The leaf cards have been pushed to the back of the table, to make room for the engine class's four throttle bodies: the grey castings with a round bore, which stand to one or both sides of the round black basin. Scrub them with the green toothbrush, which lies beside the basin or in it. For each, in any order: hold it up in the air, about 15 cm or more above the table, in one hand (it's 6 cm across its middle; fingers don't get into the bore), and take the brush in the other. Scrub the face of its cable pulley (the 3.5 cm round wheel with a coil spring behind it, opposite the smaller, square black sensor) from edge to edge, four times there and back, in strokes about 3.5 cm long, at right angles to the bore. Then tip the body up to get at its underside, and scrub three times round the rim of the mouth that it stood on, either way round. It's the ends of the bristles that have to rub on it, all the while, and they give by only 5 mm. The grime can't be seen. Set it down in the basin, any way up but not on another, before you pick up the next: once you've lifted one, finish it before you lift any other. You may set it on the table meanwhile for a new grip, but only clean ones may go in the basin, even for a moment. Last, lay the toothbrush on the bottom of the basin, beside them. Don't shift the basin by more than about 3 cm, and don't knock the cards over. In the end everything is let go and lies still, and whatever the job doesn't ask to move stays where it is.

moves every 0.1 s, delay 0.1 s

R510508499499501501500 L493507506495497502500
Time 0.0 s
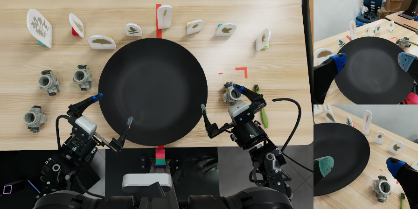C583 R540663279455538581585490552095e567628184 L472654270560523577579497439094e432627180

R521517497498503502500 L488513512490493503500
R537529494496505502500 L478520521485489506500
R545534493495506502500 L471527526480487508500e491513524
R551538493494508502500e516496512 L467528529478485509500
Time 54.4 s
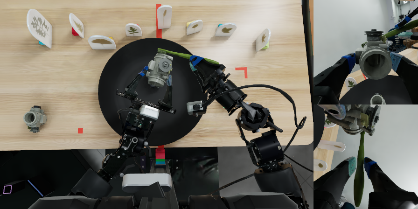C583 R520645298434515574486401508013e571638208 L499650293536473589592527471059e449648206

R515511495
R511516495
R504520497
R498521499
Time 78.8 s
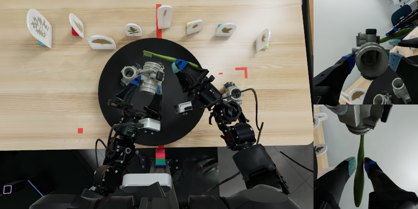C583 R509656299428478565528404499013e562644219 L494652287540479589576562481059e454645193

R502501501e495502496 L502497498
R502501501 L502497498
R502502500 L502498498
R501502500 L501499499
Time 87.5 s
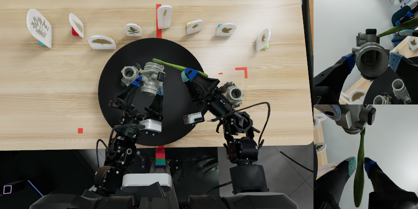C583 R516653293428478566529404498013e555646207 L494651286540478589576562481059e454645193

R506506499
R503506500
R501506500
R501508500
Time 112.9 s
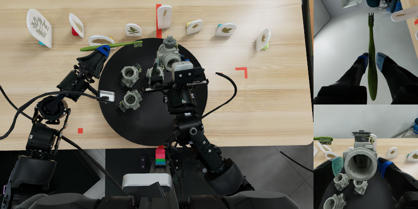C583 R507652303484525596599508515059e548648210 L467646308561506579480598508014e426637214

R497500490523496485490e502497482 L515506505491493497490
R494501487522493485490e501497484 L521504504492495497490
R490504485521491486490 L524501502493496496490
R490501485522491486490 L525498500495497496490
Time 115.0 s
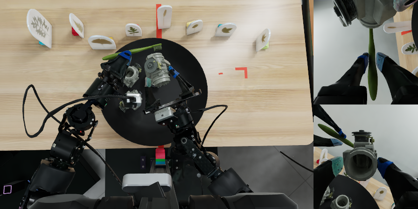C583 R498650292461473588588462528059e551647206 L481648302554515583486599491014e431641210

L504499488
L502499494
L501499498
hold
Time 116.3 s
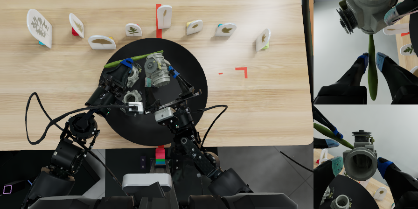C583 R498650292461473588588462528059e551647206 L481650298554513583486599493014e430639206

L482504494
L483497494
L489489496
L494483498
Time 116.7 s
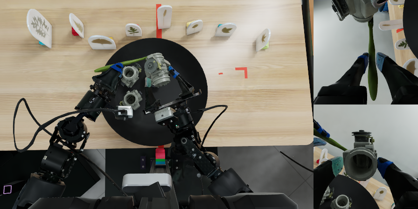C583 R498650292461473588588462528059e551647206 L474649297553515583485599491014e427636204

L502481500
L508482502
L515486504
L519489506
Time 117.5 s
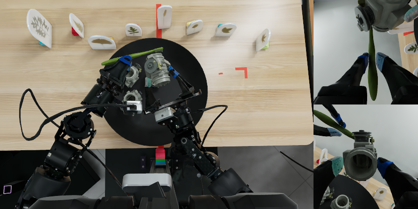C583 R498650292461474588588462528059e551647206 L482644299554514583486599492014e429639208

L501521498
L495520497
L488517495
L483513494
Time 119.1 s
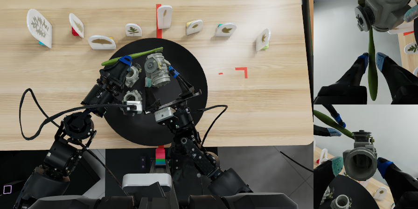C583 R498650292461474588588462528059e551647206 L482644299554514583485599492014e429639208

L501521499
L495521497
L488517495
L483513493
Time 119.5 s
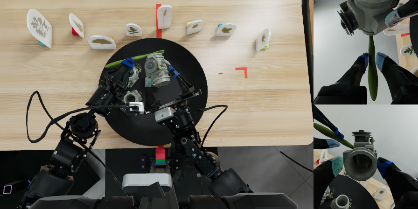C583 R498650292461474588588462528059e551647206 L481650298554514583486599493014e429639207

L482503494
L483497494
L488489496
L494483499
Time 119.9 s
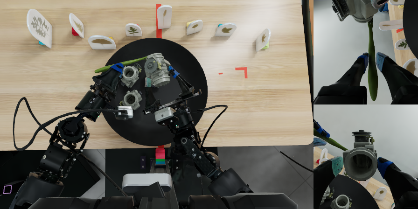C583 R498650292461474588588462528059e551647206 L474649296553515583485599491014e426636204

L503481501
L508482502
L514485504
L518489505
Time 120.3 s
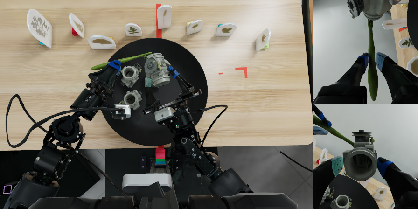C583 R498650292461474588588462528059e551647206 L475643297553516583485598491014e425635206

L520499505
L519505505
L514513503
L509520501
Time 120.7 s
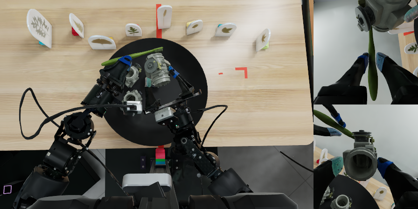C583 R498650292461474588588462528059e551647206 L482644299554514583486599492014e428638208

L501521498
L495520497
L488517495
L483514494
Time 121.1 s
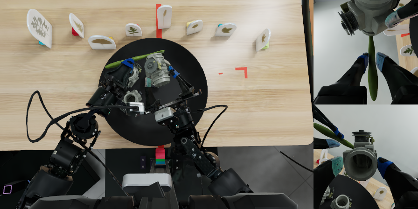C583 R498650292461474588588462528059e551647206 L481650298554513583486599493014e428638207

L482504494
L483497494
L488489496
L494482499
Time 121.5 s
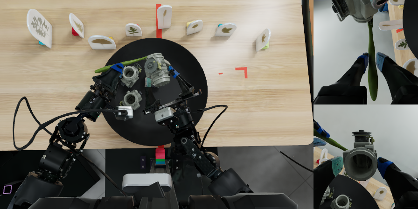C583 R498650292461474588588462528059e551647206 L474649296553515583485599491014e425635205

L498487500
L500496499
L501501499
hold
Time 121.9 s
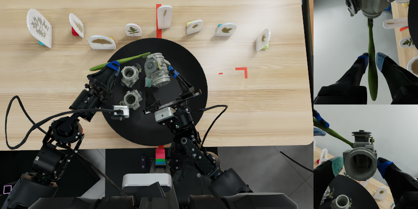C583 R498650292461473588588462528059e551647206 L473646297553515583486599492014e423634204

hold
hold
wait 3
R504503500494501500490 L499501506
R507506500487502500490 L497501512
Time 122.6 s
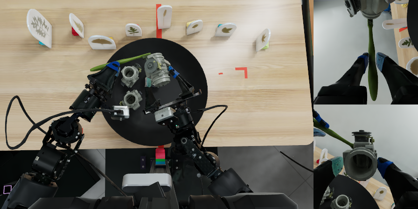C583 R499650293461476589588463528059e552646205 L474646297554516583485598491014e424634205

R512509498479503501490 L493501517499499499490
R515510497474504501490 L492503518497498499490
R515508497474504501490 L491505512495497499490
R514507498474504501490 L492505505493496498490
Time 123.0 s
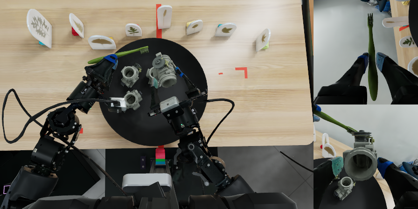C583 R505656293467510594590473534059e555645202 L471647302554518582487598487014e424635208

R513508498473504501490 L492507498491496498490
R513509499473504501490 L491506495491495498490
R512509501473504501490 L492507490490496498490
R512508503473505501490e485509521 L493508488489496497490
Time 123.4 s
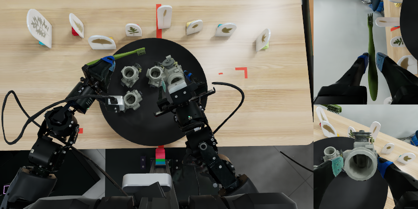C583 R511662291474550583593489536059e554646205 L469650299551527581493596472013e423634207

R511513503473505500490e483509527 L492509486487495497490
R511517502473505499490 L492509484487495498490
R511527501472506497490 L493508482487496498490
R509534501472508496490 L493509481487496497490
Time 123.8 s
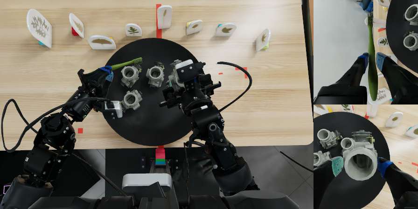C583 R516670291482580558595500530059e548648216 L467653292549540577501589454013e423632202

R505544499475509494490 L493508483488496498490
R502550498478508492490e495497528 L493509484489496498490
R501551497487503495490e503498514 L495506488493497499490e490487496
R500549497496498498490 L495505492494497500490e488485499
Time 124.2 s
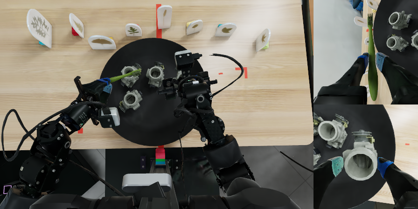C583 R516688292493593536598500519059e544648225 L465656286548549573507581441013e422629198

R503542495 L496504494496498501490
R501535491496499499490 L498504495497499500490
R500524493497499500490 L497503497
R498518494497499500490e505499504 L496502499499498501490e493491502
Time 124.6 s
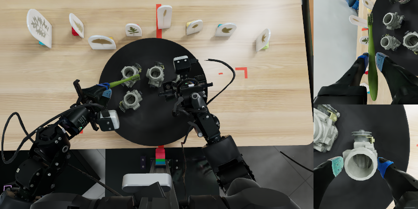C583 R518700293495593537598498519059e545648225 L465657284548552571508578438013e419626198

R498512494497499500515e506499504 L497501499e493492503
R500505497498498499515 L499502499
R501503497498499499512 L499502500
R502506493497499499500 L498501501
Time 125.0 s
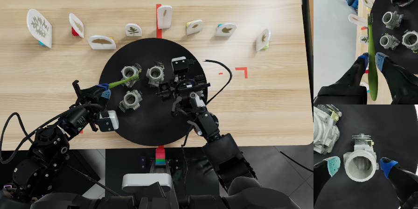C583 R516701293493593537598500519072e545648226 L465657283547552571508577437013e418624198

R502506493497499499500 L498501501
R502506492497499499500 L498501501
R501505494
R500504496
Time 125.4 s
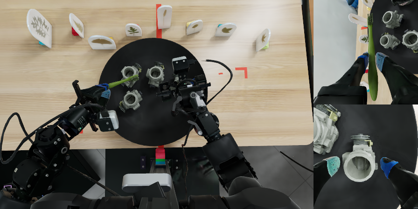C583 R517701293494593537598499519072e546648226 L465657283547552571508578437013e418624198

R500503496
R500501498
R500501498
hold
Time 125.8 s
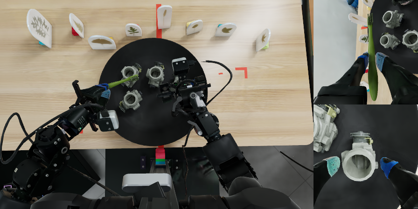C583 R517702292494593536598499519072e546648226 L465658283547552571508578437013e418624198

hold
hold
hold
R500488500 L505505498497500498490
R500475500 L509509495494500497490
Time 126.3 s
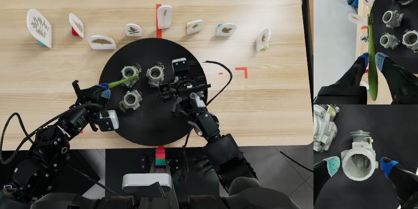C583 R517701291494594534598499520072e546648226 L465658283547553571509577436013e418625199

R500459503502500501500 L517513492490500496490
R502449503504499502500 L521518491487499496490e503509512
R510448502514496504500 L534522484481497493490e509516514
R517452500521493506500 L541525478477496493490
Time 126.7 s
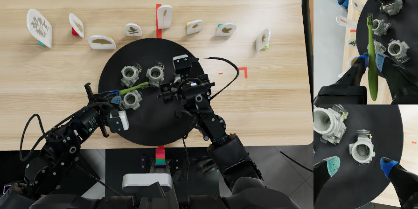C583 R518683292490590542597500524072e552646222 L474667278548564560517560422013e422630201

R524466490521492505500e541487460 L547525476477496493490
R525473488522491505500e541480454 L546525478478495495490
R524480485520492504500 L540529484480496497490e524521518
R521485485518493503500 L535531488483497497490e517514522
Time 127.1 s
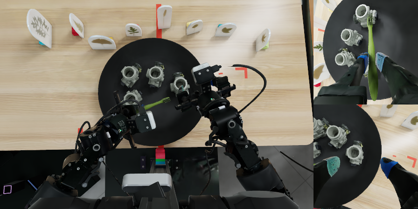C583 R527671288476572565593499536072e566640208 L493678268552576539527529408013e433641205

R519488485516493503500 L523537494487498499490
R519490486515493503500 L522539494488498498490
R517493488512495502500 L511539498493498500490
R514496490508497501500 L505536501e503502512
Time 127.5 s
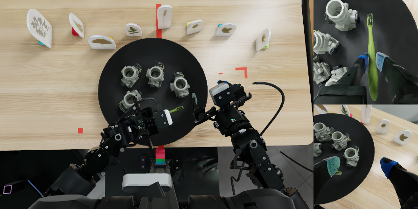C583 R533666283464554577589494545072e574630195 L501694266552580529531514406013e438645210

R511498493506498501500 L500529502e498500513
R509498496505498501500 L497523503
R507499497503499500500 L498516503
R506499498503499500500 L499512503
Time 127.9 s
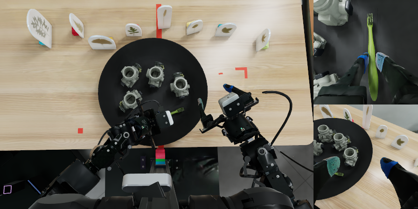C583 R536665281461547579587493548072e576626191 L500704265551581528531513406013e439645213

R504499500 L502505503501500499515
R504500501 L500502503501500500515
R502500501 L500500502500501500511
R502500501 L501499503
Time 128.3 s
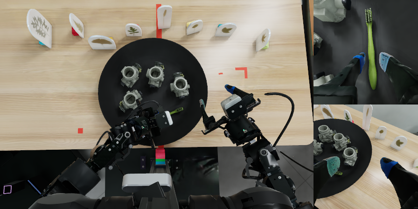C583 R537665280460546579587493549072e576625190 L501705266552581528531513406027e440646213

R502500501 L500499503
R502500501 L501499502
R502500501 L501499502
hold
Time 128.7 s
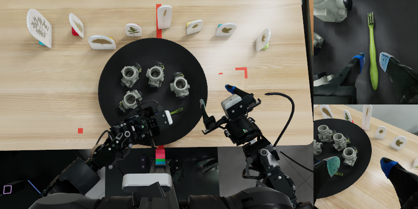C583 R537665280460546579587492548072e576625190 L501705266551581529531514406027e440646214

hold
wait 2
L500486500
L500473500
L500452502502499498500
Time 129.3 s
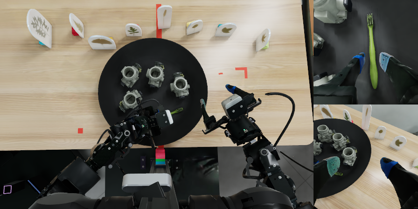C583 R537665281460546579587492548072e576625190 L501700267552581528530513406027e439645213

L497441499
L489435503505494490500
L480436507508490482500e464476482
L468452506508486480518e460467474
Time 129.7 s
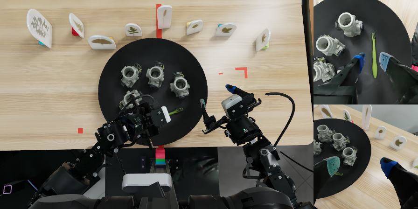C583 R537665281460546579587492548072e576625190 L497676267560571536540512409027e431640208

L466461507509485478518
L463472503507483479525
L462475503507482480518
L464478500506482481525
